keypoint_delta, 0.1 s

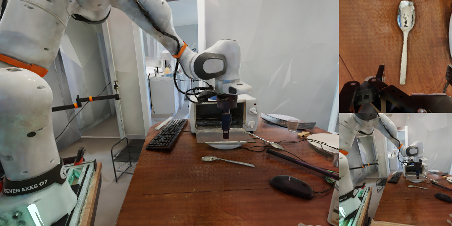R 209 279 615, 1 100 0, 35 0 94, 88. Camera 407, -2 28 96, 100 7 0

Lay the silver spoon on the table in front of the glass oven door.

R495498499494499495497502503
